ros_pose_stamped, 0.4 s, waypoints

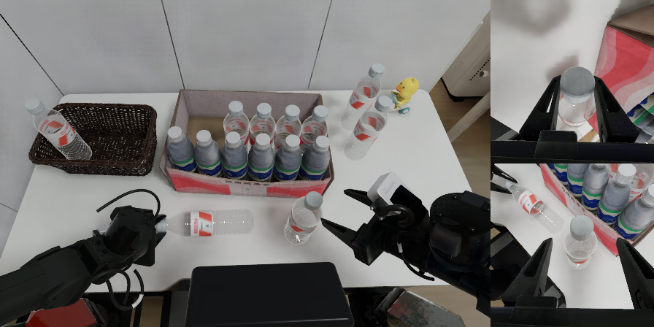R 153 -172 252, 62 60 -50, 70 -72 0, 65. L 191 172 69, 58 -28 -76, 79 -5 61, 32. Camera -16 -10 708, 49 -1 -87, -3 -100 0
right_pose: {position: {x: 0.1529, y: -0.1716, z: 0.2517}, orientation: {x: -0.803, y: -0.325, z: -0.464, w: 0.188}}
right_gripper: {position: 0.0654}
left_pose: {position: {x: 0.1914, y: 0.1723, z: 0.0695}, orientation: {x: 0.713, y: 0.612, z: 0.135, w: 0.315}}
left_gripper: {position: 0.0322}

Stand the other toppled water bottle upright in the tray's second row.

right_pose: {position: {x: 0.1529, y: -0.1716, z: 0.2516}, orientation: {x: -0.802, y: -0.325, z: -0.464, w: 0.188}}
right_gripper: {position: 0.0659}
left_pose: {position: {x: 0.2342, y: 0.1382, z: 0.1362}, orientation: {x: 0.834, y: 0.352, z: 0.269, w: 0.329}}
left_gripper: {position: 0.0000}
